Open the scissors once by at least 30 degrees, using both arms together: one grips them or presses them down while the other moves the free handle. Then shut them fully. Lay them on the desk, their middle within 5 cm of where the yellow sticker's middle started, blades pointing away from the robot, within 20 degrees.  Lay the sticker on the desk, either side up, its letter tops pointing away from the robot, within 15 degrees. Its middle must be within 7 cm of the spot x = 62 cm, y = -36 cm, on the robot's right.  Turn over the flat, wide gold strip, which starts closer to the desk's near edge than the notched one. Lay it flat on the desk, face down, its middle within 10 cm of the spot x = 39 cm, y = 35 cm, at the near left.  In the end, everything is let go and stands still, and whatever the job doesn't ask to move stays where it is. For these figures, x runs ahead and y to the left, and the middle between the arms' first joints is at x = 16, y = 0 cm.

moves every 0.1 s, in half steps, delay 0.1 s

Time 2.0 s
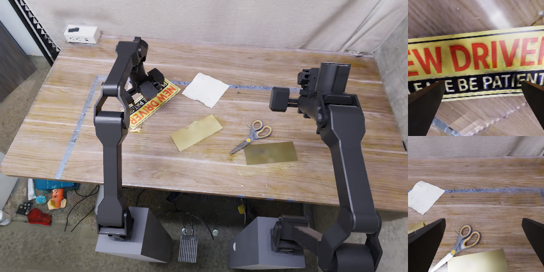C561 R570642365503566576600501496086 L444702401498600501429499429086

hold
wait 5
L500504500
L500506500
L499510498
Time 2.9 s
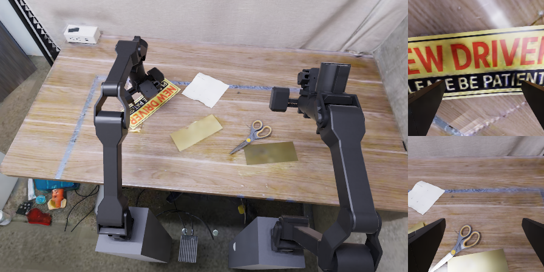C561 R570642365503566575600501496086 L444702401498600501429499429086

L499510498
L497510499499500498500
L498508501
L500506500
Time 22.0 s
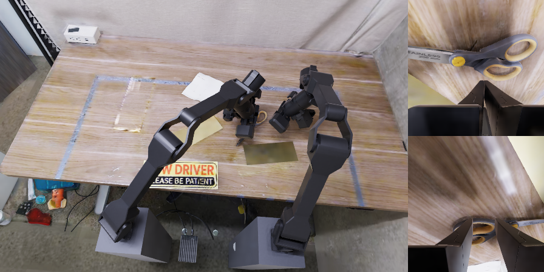C561 R571701377464593507443484419024 L554701378548587512519476595000

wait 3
R498502508502498499500 L497500515505496501500
R498502520504496500500 L496502530510492501500
R496504537508490498500 L497506550519486501500
R495506547510488497500 L495508563525484499500
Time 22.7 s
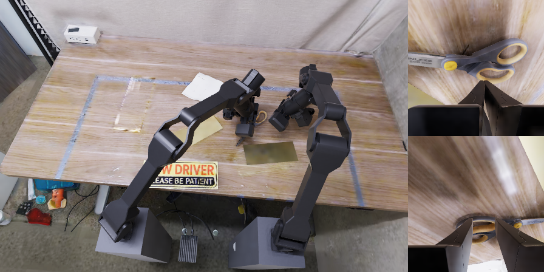C561 R571701380464593508444486418024 L554702382547586518516472595000

R491508552510486497500 L495508556521486500500
R492506551511486498500 L494506542516490500500
R493504541509488499500 L498502520507494500500
R494504529506492499500 L500502507
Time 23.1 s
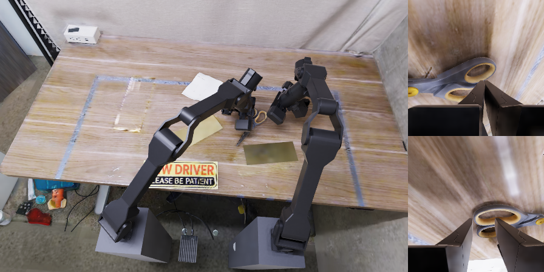C561 R569703390465593512452493412024 L552703392545583533508460591000

R498502513
R500500504
hold
hold
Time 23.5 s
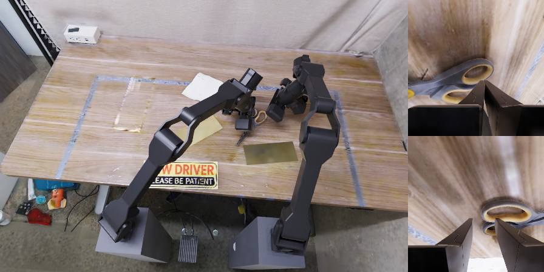C561 R569703392465593513454495411024 L552703393544583534508459591000

hold
R498504501497498499500 L502504499500502500500
R497504502 L504506500
R496506500497496499500 L504510500501504502500
R496506500 L504508500
R497508502496496500500 L504508500500504500500
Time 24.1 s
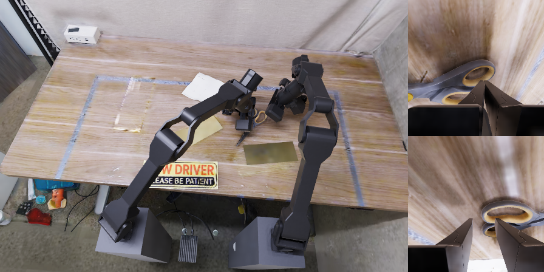C561 R568704393465593511456493411024 L553705393544583533509459591000

R496506500 L506508499
R496504500 L504504500
R496506498 L503504501
R496506500498498501500 L503506501
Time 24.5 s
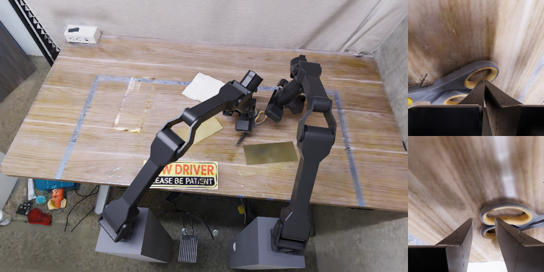C561 R567705393464593508457492410024 L553706393545583532510459591000

R498508501 L503506501
R497508502497498499500 L504510500
R497506502 L503504501
R497504499 L502506499
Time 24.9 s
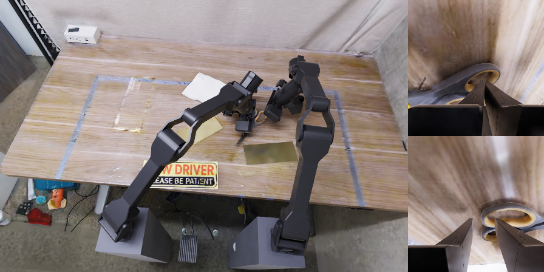C561 R567707393464593507458491410024 L554707393545583532510459591000

R497506499 L503508501
R497510499 L504510500
R501506502 L504508502
R498508501 L503506501
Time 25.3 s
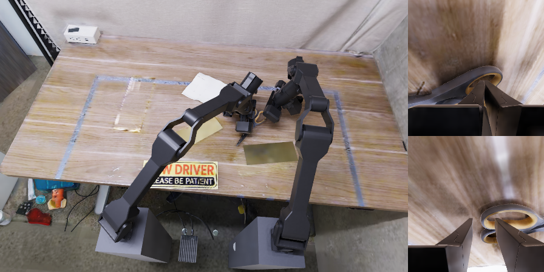C561 R566708393465593507458491410024 L554709393545583532510459591000

R498508501
R497510499
R499506498
hold
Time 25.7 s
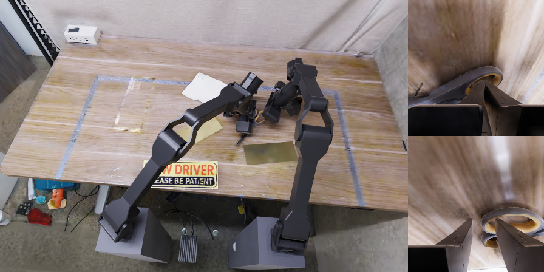C561 R566710393465593507458491410024 L554709394545583532510459591000

hold
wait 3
R498498501501498502495 L500500500501502502505
R497500499498500501495
R497500499500500500490 L500502500
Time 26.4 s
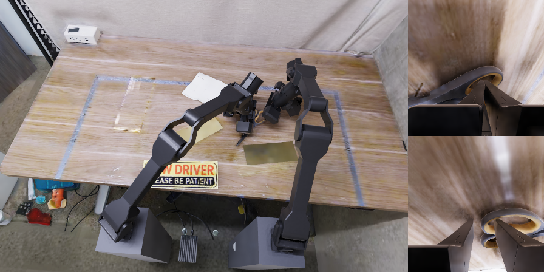C561 R566710393464593507458490410019 L554709393545583532511459591000

R496502498500500500492
R497502499500500500495
R500500500500500500495
R500500500500500500495
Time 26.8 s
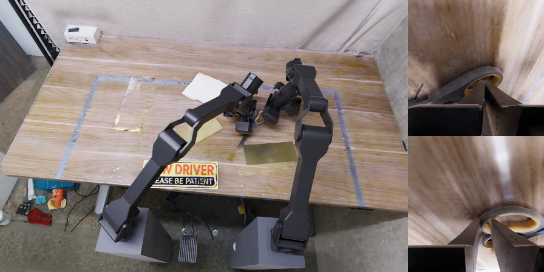C561 R565710393464593506459490409011 L554709393545583532511459591000

R500500500500500500495
R500500500500500500495
R500500500500500500495
R500500500500500500495
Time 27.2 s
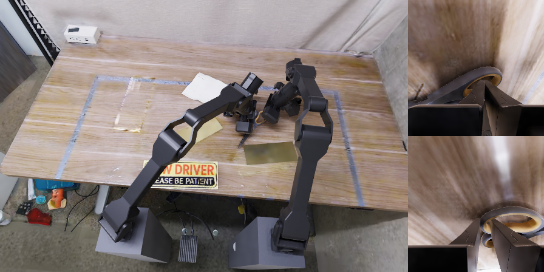C561 R565710393464593506459490410009 L554709393545583532511459591000

R500500500500500500505
hold
hold
L492502502
L482500506
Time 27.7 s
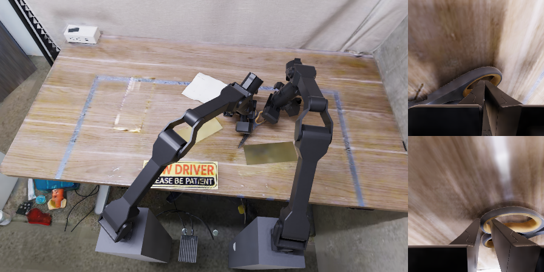C561 R565710393464593506459490410009 L554709393545583532511459591000

L471500503
L463502503
L462500499
L461502497
